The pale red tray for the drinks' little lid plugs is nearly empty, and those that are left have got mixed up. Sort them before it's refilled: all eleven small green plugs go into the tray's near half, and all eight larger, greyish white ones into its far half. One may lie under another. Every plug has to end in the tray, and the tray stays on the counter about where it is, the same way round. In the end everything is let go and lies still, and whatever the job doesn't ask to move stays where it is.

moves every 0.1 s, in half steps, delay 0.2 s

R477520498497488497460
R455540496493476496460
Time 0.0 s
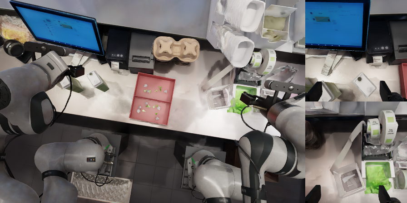C584 R598682277507589545598501482089e560631132 L418679308505588546598503483089e416630157

R449544496491472495460
R436552495491466492460
R432554494491460492463
R442546495494464492472
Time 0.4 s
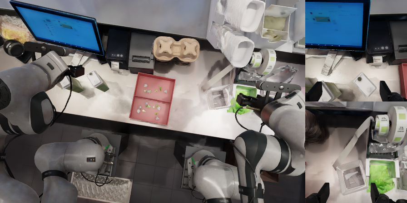C584 R593687276504591542600500490063e563631131 L418679308505588546598503483089e416630157

R438548496494462492482
R433548498494460492491
R441542499495466490500
R435544502494464492500
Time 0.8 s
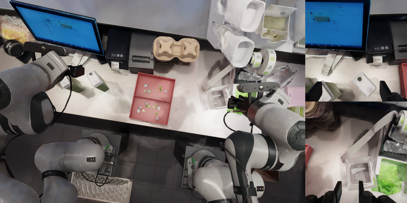C584 R584695275500593537600497508030e568631131 L418679308505588546598503483089e416630157

R431548506495460490500
R441542507496466493500
R434546509494464492500
R430548511494460492500
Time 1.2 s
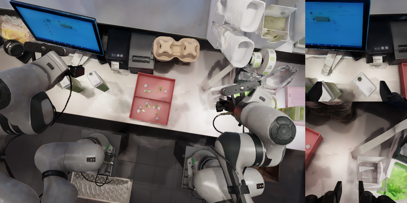C584 R574701274497594533597494525030e574630133 L418679308505588546598503483089e416630157

R438540510494464492500
R432544510493464493500
R427544511493462493500
R434538512494466495500
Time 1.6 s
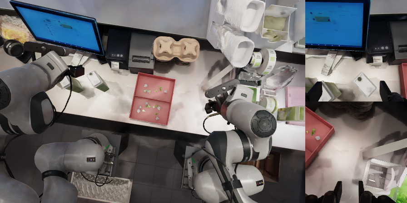C584 R564708274496596528591492541030e579625138 L418679308505588546598503483089e416630157

R428540512493464496500
R421542514491460495500
R430534513493464496500
R423534518491464495500
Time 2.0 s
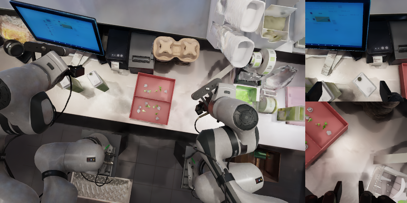C584 R555715275495597523582491556030e583619146 L418679308505588546598503483089e416630157

R417532521491462495500
R427526522493466496500
R421530522490464496500
R417532524489462495500
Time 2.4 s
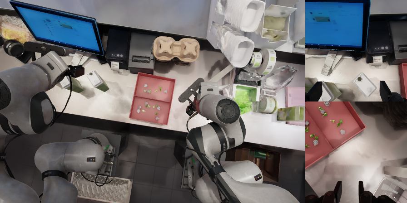C584 R545720275495598518571491570030e584613157 L418679308505588546598503483089e416630157

R424528522490466496500
R417530524490464496500
R413534525490462496500
R422528525491466497500
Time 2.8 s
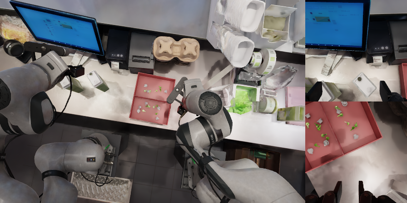C584 R535725276496599512558492581030e581607170 L418679308505588546598503483089e416630157

R419530525490466496500
R420528526491466495500
R422526525493466496500
R438518522493476499500
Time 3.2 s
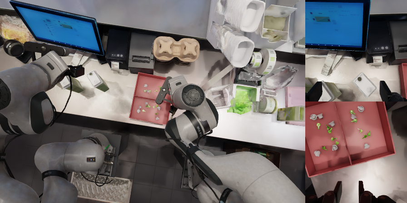C584 R524730277497600507543495590030e576604182 L418679308505588546598503483089e416630157

R445514520494480500500
R454510520496482502500
R457508517496482502500
R459506514496484502500
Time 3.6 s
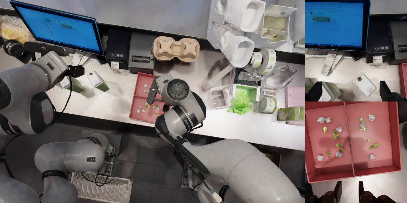C584 R516733279500600503531497595030e570603192 L418679308505588546598503483089e416630157

R462504511497486500500
R466504509497486500500
R468502508497488500500
R471502508496488502500
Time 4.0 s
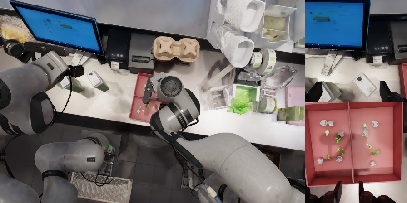C584 R512735280500600502526498597030e567603196 L418679308505588546598503483089e416630157

R472502506496488502500
R478498506496492502500
R483496503497494500500
R486494503
